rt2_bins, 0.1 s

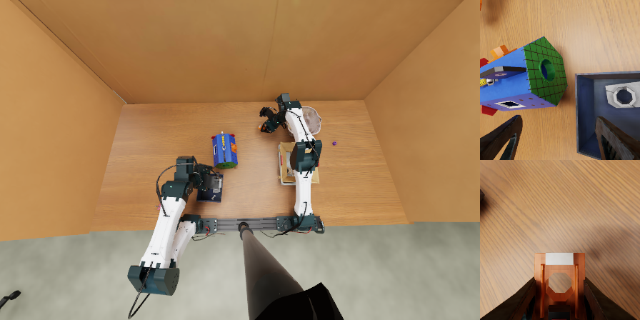R 514 -117 72, 8 51 -85, 75 -59 -28, 38. L 227 160 157, 42 -44 -80, -85 12 -51, 61. Camera 19 35 896, 35 -1 -94, -2 -100 0

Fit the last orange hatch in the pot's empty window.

0 124 133 134 132 137 118 255 131 126 132 125 114 123 86
